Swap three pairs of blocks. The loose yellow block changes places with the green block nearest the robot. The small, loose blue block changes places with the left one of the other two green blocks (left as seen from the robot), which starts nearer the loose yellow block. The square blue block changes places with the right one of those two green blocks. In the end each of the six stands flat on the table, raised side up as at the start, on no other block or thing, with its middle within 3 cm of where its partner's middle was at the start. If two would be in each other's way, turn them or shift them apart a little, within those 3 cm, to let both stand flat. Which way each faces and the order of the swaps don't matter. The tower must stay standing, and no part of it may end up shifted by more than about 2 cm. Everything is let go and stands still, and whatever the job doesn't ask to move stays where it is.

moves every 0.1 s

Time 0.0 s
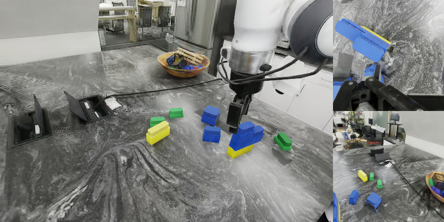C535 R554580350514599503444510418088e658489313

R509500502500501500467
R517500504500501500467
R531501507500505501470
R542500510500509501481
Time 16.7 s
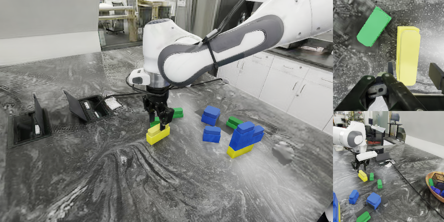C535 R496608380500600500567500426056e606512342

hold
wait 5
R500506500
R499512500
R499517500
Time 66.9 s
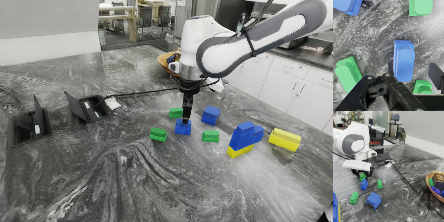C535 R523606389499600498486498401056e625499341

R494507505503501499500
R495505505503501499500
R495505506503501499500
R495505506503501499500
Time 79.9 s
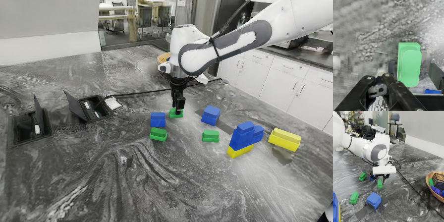C535 R516617418500600499519500402056e613514358

R499512501
R499511501
R499511501
R500510501
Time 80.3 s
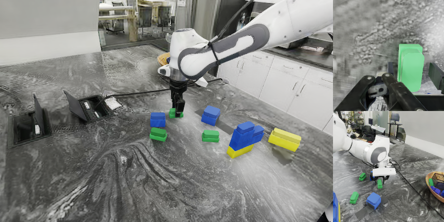C535 R515620418499600499519499402056e612515358

R500507502
R500504502
R500502502
hold
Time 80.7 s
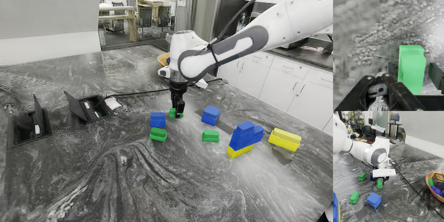C535 R516622418499600499519499402056e612515359

hold
R500501501501500499460
R500502501501500499460
R499501501501500499460
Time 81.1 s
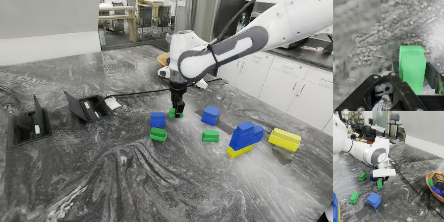C535 R516622418500600500519500402038e612516359

R499500501501501500460
R501491503500501500467
R503482504500501500470
R513474511500505500470
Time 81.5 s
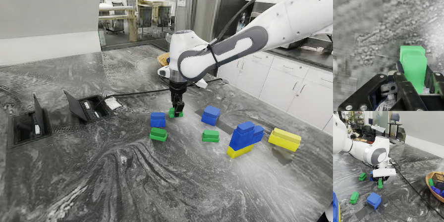C535 R515621419499600501519501402031e612515359

R522468517500508499470
R533469522499513499490
R539472524498517499490
R542481523497520499490
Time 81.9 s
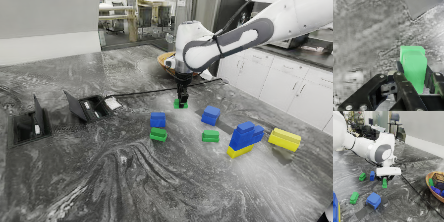C535 R522614428500600503508503400031e615513359

R543490521496521500490
R532495509496516500490
R528501505496514500490
R524504503497512500490
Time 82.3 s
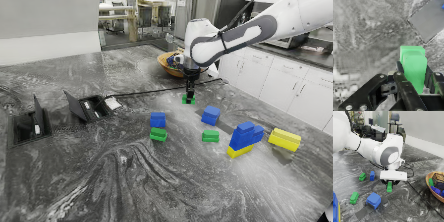C535 R532614436501600502493503400031e618512360

R521505502497512501490
R518507502498509502490
R515507501498506502490
R512507499498504502490
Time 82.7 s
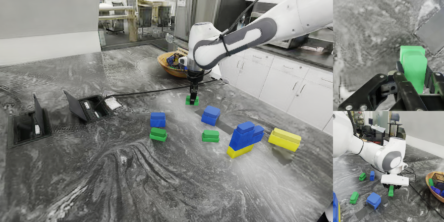C535 R536618439502600502487502401031e619512361

R508503496498503502490
R505503495498503502490
R503504495498503502490
R503505495498502502490
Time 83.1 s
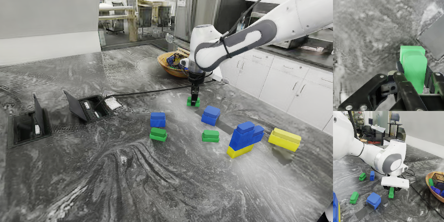C535 R538619439502600502486503401031e620512361

R503507496498502502490
R503507496497502502490
R502505497497502502490
R501503497498502502490
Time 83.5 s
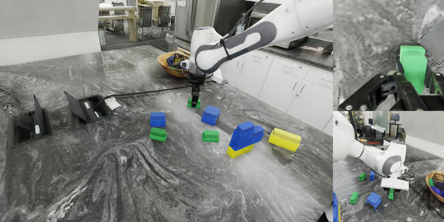C535 R539621439502600502485502401031e620512362

R499501497498502502490
R499500496498502502490
R499500496498502502490
R499500496498502502490
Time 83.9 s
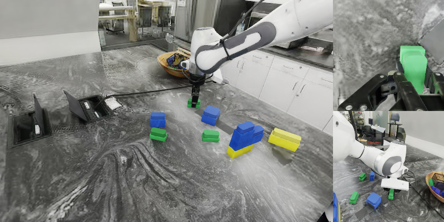C535 R539622439502600502485502401031e620512362

R500500496498502502490
R500500497
R500499498
R500499498
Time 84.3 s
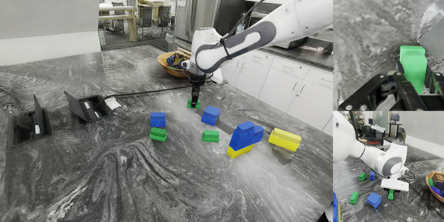C535 R539622439500600500483500401031e620512362

R500499498
R500499498
R500499498
R501499498
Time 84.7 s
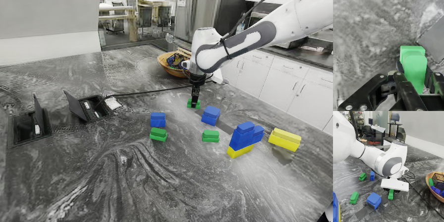C535 R538622439500600500483500401031e620512362

R501499498
hold
hold
hold
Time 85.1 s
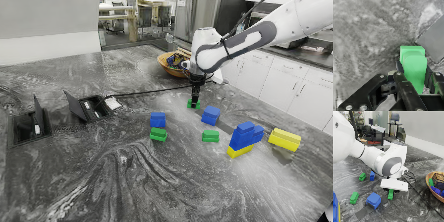C535 R538622438500600500483500401031e620512362

hold
hold
hold
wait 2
R500498501500500500540
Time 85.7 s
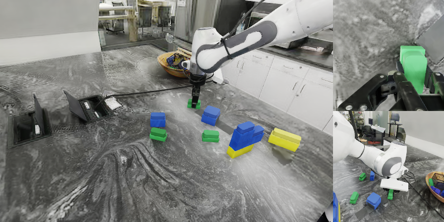C535 R539622438500600500483500401031e620512362

R500497501500500500540
R501489499500499500540
R502481497500499500540
R507471488500503500539
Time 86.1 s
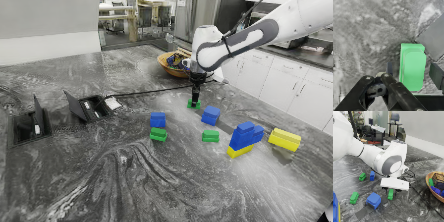C535 R538619439499600501483501401063e621510360

R513465479499507499530
R519465468498513499520
R523467461498517498511
R527473456498519498500
